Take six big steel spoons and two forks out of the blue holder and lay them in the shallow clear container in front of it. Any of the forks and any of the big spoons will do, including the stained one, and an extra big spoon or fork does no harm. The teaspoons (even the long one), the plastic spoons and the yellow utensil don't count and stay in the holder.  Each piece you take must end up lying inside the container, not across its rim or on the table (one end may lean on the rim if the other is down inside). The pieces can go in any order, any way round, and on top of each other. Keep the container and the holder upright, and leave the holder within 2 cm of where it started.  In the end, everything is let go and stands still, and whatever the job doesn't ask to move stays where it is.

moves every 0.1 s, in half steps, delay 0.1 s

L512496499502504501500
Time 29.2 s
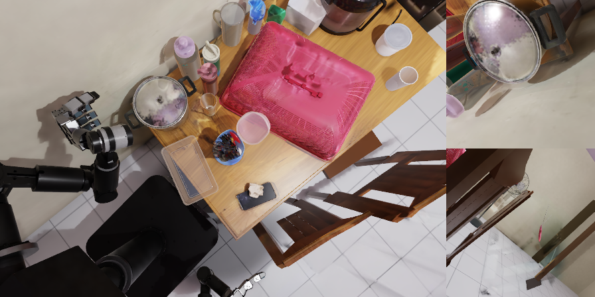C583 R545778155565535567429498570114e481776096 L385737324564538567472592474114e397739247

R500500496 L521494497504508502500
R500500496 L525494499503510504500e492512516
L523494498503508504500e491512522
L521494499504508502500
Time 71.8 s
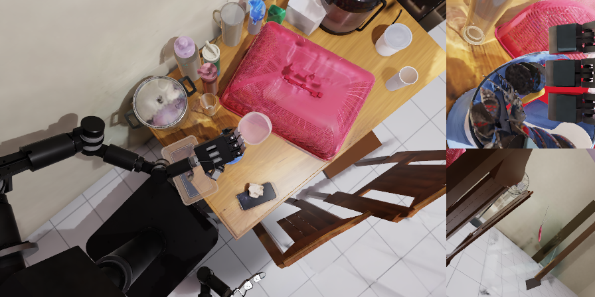C583 R545778155565535567429498570114e481776096 L505780287500595530548473583032e381743289

L503508504494498504500
L508498506501502512495
L514492509503506521495
L512496503500500509493
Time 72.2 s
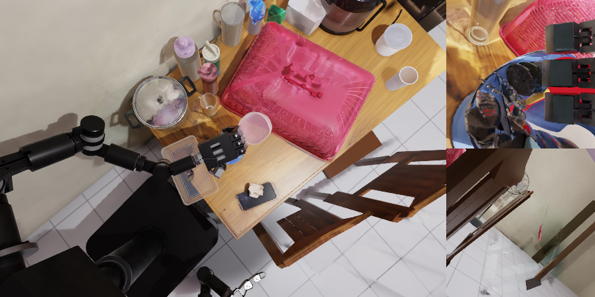C583 R545778155565535567429498570114e481776096 L506781289492595529551479583028e382742289

L508502502499496497492
L504506502502496496500
L503504504502494496500
hold
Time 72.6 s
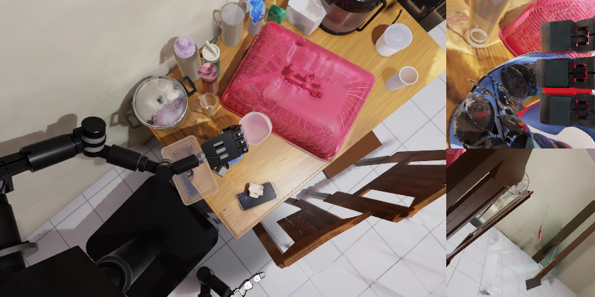C583 R545778155565535567429498570114e481776096 L507781290491595529549479585021e384741287

L500504500502498496493
L500506500501498494493
L499504502501498494500
L500504500501498494500
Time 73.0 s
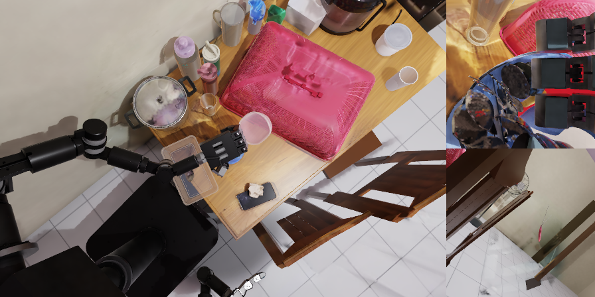C583 R545778155565535567429498570114e481776096 L507782290494596529547477586013e384741286

L500506500501498494500
L500504500501500494500
L500504500501500494500
L499506502502498492500
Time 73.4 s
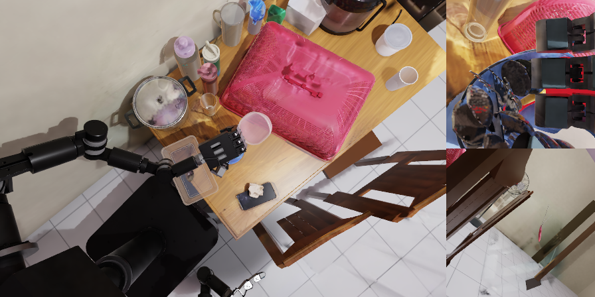C583 R545778155565535567429498570114e481776096 L508782290499596529545475586013e384742285

L499506502502498492500
L500504500
L499504502
hold
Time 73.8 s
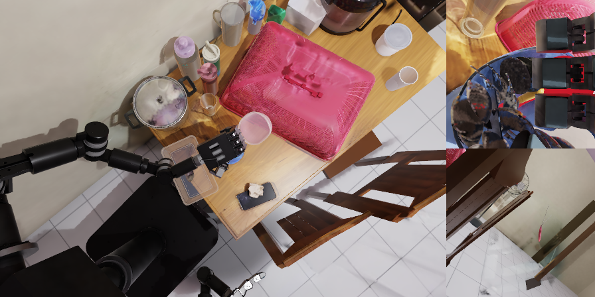C583 R545778155565535567429498570114e481776096 L508782289503596529543473586013e384743284

hold
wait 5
L491494500506488510500
L481484502515476520500
L487492496505486512500
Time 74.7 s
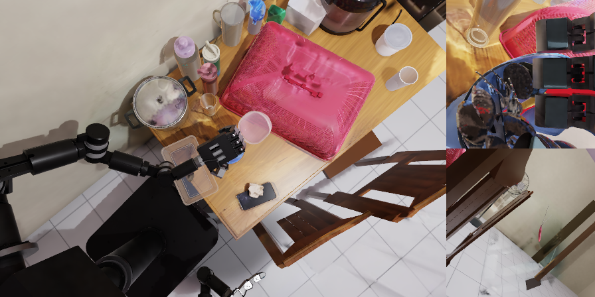C583 R545778155565535567429498570114e481776096 L506782291495594534539470587013e385743282

L495502493496496503500
L495504502
L495502502
L496502500
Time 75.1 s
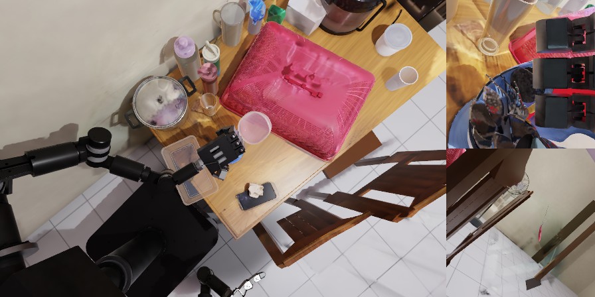C583 R545778155565535567429498570114e481776096 L505781290490593534536471589013e386744279

L496502500501500503500
L496502500
L496502500
L495502502499498502500
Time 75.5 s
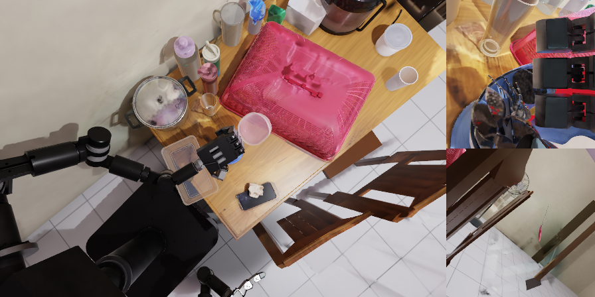C583 R545778155565535567429498570114e481776096 L504781290489593535537471588013e386744279

L495502502
L496502500499498502500
L495502502
L497502501
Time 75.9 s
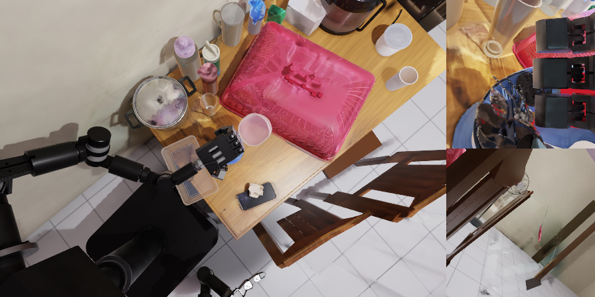C583 R545778155565535567429498570114e481776096 L503782290488593534536472589013e385744279

hold
hold
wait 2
L498508499494494504500
L496516500487488505500
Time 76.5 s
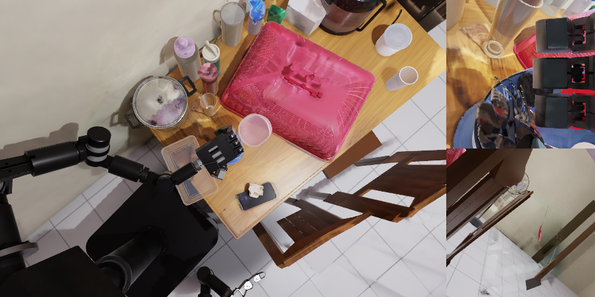C583 R545778155565535567429498570114e481776096 L503782290487594533535473590013e385744280

L502518492477502498500
L507518486470514492500
L510514494478518491487
L513510500484518492487
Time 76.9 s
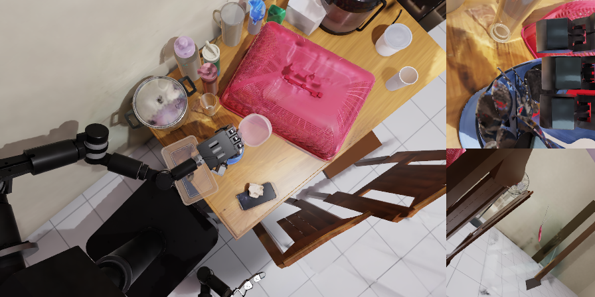C583 R545778155565535567429498570114e481776096 L504784289491598518537487592006e384744282

L510510503489514495500
L507504504495508496500
L504504502
hold
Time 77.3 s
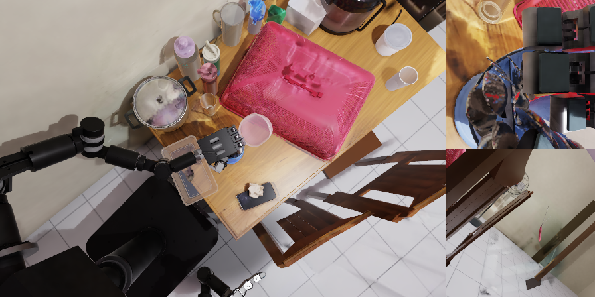C583 R545778155565535567429498570114e481776096 L506785289496599511545492589000e381744288

L499490497
L500478496
L499470493
L501462489
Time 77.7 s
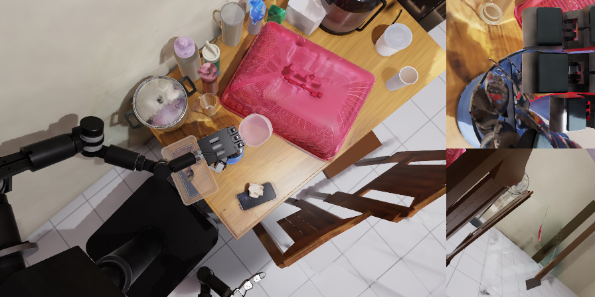C583 R545778155565535567429498570114e481776096 L505784288495599511546492589000e381744288

L503450488
L502442487
L501434485
L502428483
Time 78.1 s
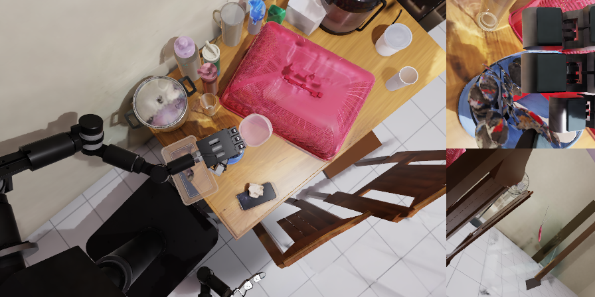C583 R545778155565535567429498570114e481776096 L505772286495599512546492589000e382741289

L503458490
L502490496
hold
hold
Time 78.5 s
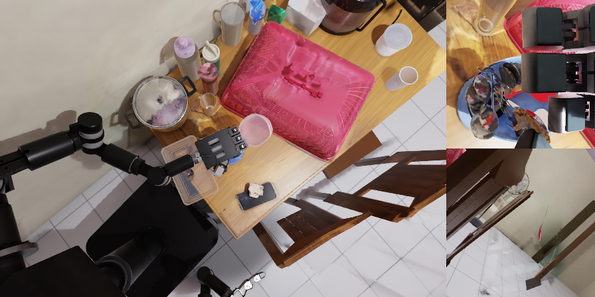C583 R545778155565535567429498570114e481776096 L506764284496599511545492589000e384739290

hold
L502458492
L502418481
L503402475
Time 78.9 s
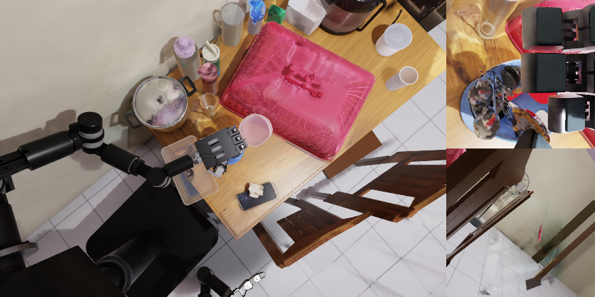C583 R545778155565535567429498570114e481776096 L505760283494599512545492589000e385737290

L502404477
L479426474501502503500
L453446468504506506500e499508493
L459474475505506504500e494526486
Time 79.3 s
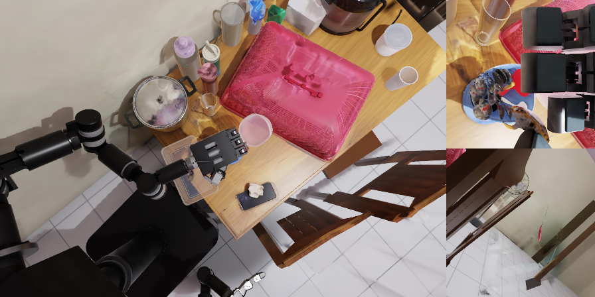C583 R545778155565535567429498570114e481776096 L502741277494599514547491588000e389731290

L471498486501502503500
L475504492503502504500
L476502490503502504500
L474500490505502504500e493522488
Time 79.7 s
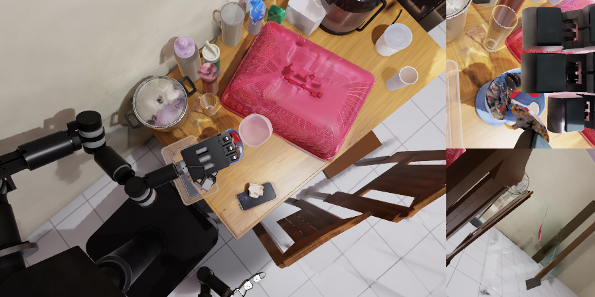C583 R545778155565535567429498570114e481776096 L496739274492598516549490586000e387735290

L474502490505502504500e492526485
L482504491
L481502493501502503500
L477502493503504504500
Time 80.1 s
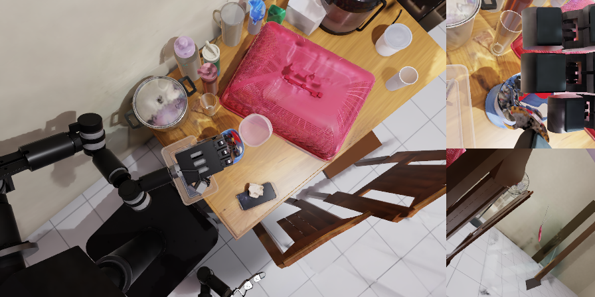C583 R545778155565535567429498570114e481776096 L491740273489598519551489585000e386738288

L476502490503504504500e491522487
L474502490503502504500e492526480
L474504490503502504500
L474502490
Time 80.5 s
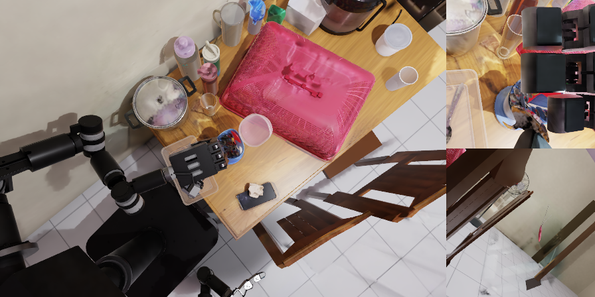C583 R545778155565535567429498570114e481776096 L485740271487597522553488584000e384741287

L482500491501502503500
L482506496505502504500e494518486
L477510493505502504500e489524481
L476510490503502504500
